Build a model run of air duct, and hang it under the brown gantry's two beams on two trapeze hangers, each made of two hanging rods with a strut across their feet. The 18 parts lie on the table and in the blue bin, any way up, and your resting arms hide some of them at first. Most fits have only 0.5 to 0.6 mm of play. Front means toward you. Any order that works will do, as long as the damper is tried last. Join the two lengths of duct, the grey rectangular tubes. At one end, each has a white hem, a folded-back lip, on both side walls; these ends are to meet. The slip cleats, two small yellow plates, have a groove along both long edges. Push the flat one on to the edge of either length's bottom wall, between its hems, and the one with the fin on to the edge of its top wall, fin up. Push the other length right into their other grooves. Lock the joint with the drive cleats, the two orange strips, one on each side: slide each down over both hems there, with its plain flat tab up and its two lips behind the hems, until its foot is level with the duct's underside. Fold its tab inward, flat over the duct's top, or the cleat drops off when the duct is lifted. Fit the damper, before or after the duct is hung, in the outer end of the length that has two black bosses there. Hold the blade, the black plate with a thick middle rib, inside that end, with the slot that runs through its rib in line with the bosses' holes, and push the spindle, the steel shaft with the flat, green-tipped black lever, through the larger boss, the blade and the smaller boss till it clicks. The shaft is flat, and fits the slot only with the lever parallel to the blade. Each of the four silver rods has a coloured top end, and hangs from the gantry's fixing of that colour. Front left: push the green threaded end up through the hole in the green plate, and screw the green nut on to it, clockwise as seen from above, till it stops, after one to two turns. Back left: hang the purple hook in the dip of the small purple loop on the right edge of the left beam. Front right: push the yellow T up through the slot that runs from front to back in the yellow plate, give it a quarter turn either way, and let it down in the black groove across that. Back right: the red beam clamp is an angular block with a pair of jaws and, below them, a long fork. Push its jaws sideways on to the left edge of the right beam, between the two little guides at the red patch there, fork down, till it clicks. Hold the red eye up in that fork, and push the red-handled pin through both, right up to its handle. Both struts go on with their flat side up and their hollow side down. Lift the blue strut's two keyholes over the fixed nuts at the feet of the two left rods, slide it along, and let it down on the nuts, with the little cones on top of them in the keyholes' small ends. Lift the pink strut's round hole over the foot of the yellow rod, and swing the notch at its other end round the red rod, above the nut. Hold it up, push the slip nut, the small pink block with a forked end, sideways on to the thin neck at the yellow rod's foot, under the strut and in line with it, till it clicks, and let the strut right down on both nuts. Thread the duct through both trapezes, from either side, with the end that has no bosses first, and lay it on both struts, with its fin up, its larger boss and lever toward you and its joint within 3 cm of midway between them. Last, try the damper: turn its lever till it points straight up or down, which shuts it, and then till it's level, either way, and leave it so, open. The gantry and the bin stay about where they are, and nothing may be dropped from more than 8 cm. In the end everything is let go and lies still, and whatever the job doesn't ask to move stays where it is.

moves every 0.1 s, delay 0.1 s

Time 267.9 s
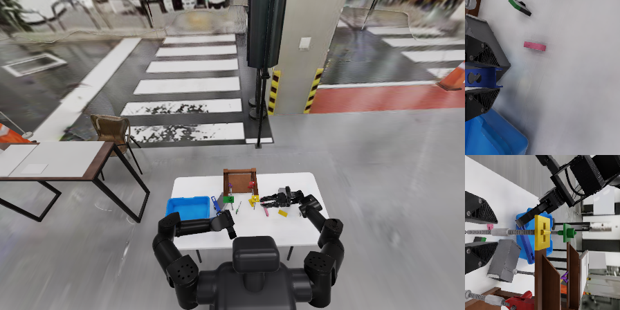C549 R539796394404527499498500600024e610744320 L473825383478588542409498458026e416734323

L528507503502514500490
L525507501501512500490
L519506502501509500490
L518506503502508500490
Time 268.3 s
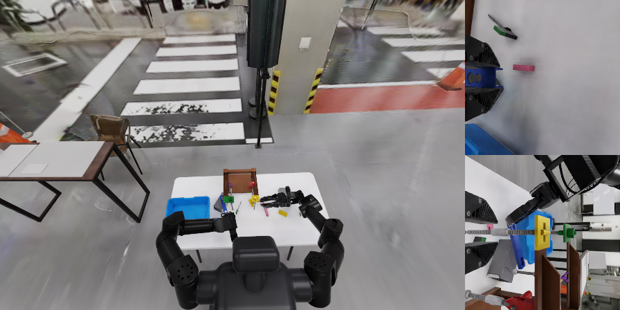C549 R539796394404527499498500600024e610744320 L483827384486587546403499474026e419735325

L516506501501507500490e507506501
L513505501501506500490
L511504501501504499490
L507502501
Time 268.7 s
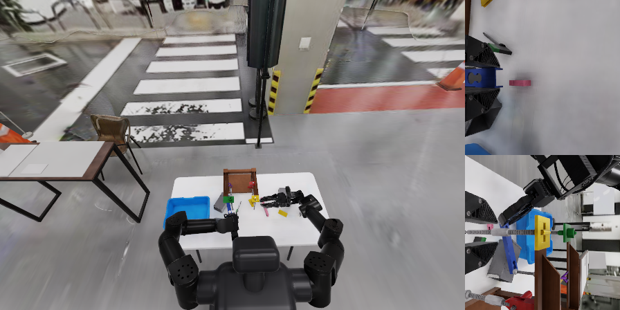C549 R539796394404527499498500600024e610744320 L490829385492586550401500484026e422737326

L505503500500503500490
L507503501500503500490
L507503501501503501490
L507503502501503500490
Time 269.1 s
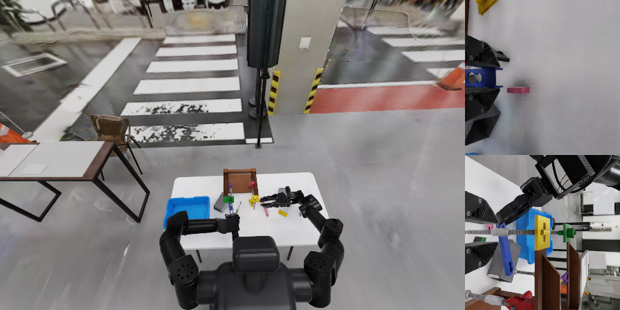C549 R539796394404527499498500600024e610744320 L493830385494586550401500487026e423737327

L506503501
L503502501
L502501500
hold
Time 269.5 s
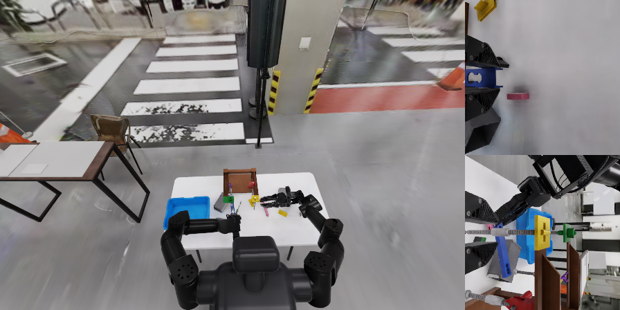C549 R539796394404527499498500600024e610744320 L494830385495586551401501489026e424737327

hold
L500499499500501501490
L500497498
L500494499
L500493499
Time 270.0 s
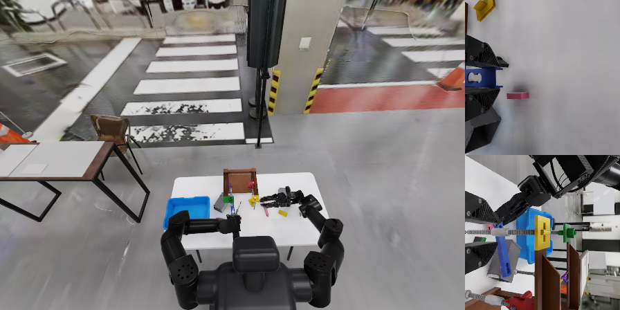C549 R539796394404527499498500600024e610744320 L494830384495586551401500490026e424737327

L499493501
L501492501
L500493501
L500493501
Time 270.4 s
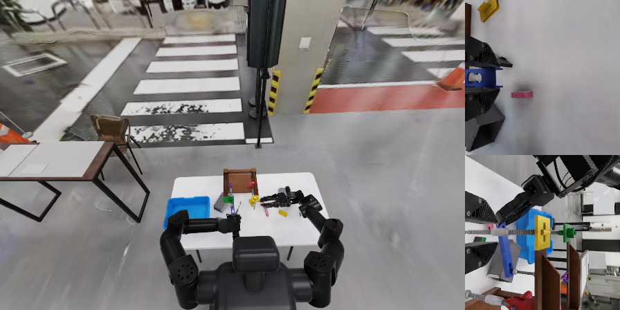C549 R539796394404527499498500600024e610744320 L494827385494586551401500490026e424736327

L500495500
L500495501
L500495500
L500495500
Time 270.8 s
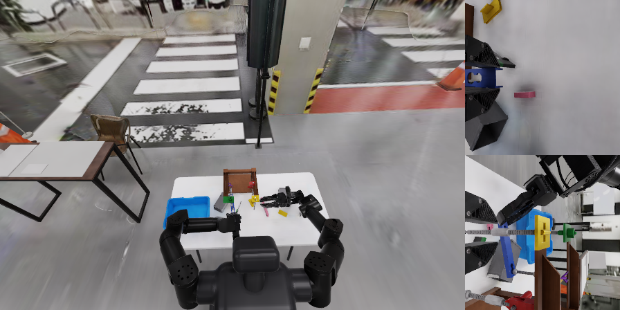C549 R539796394404527499498500600024e610744320 L494826385494586551401499490026e423735328

L501495500
L500496500
L500497501
hold
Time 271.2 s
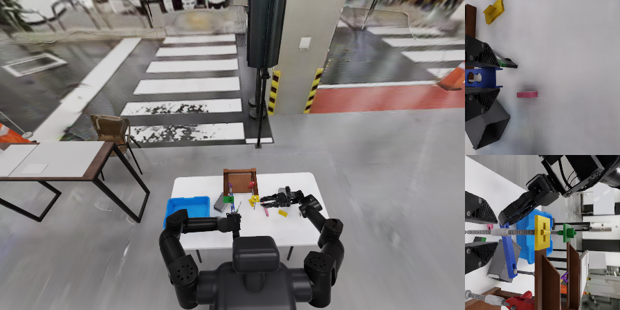C549 R539796394404527499498500600024e610744320 L494825385494586551401500490026e423734328

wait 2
L500497500500501500490
L500496500
L500495500
L500495500
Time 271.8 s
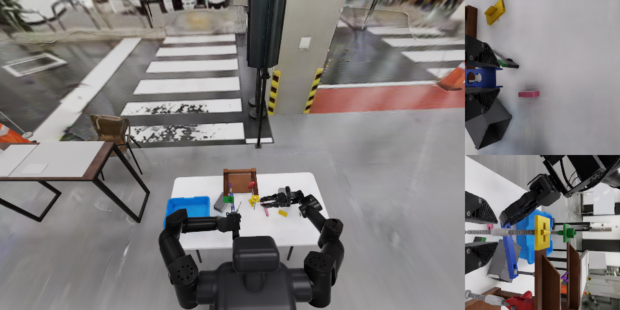C549 R539796394404527499498500600024e610744320 L494823385495586551400499491026e422734328

L500496499
L500498498
L500497498498500500490
L500496499497500500490
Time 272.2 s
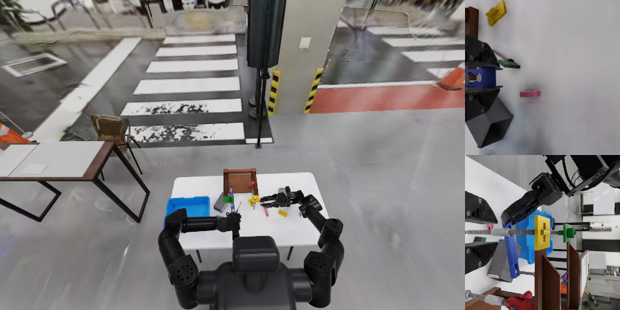C549 R539796394404527499498500600024e610744320 L494822384495587550400499491026e422733328

L500494501498500499490
L499494501497500499490
L500495500497500500490
L501493502497500500490
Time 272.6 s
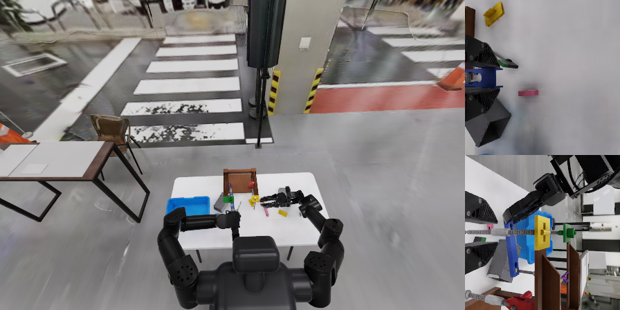C549 R539796394404527499498500600024e610744320 L494821383496589546400500491026e421732328

L500495501497500500490
L500494503498500499490
L500495501497500499490
L499494502497499500490
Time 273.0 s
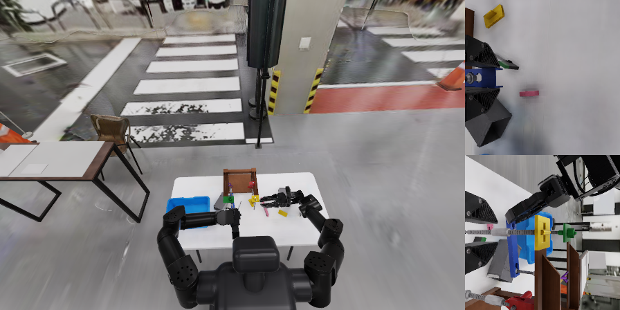C549 R539796394404527499498500600024e610744320 L494819383496591542400500492026e421730329

L499494503497499500490
L500496502
L501497502
hold
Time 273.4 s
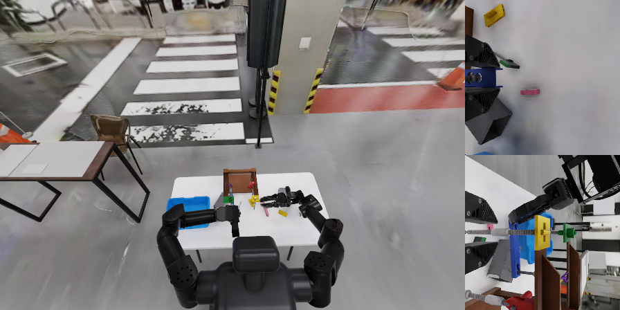C549 R539796394404527499498500600024e610744320 L494817384496592539400500491026e421728330

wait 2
L501498500
L500497500
L500497502
L500497503
L499498506
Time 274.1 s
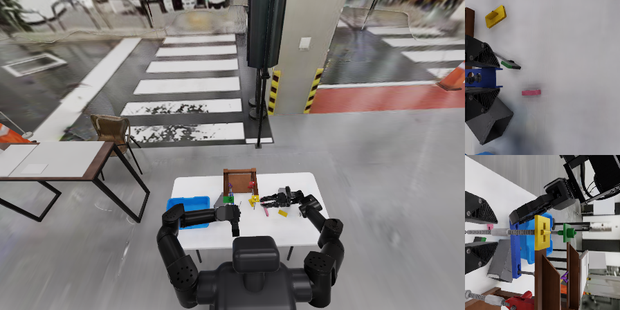C549 R539796394404527499498500600024e610744320 L494816384496592539400500491026e421728330

L499499509
L499500509
L499500509
L500500505
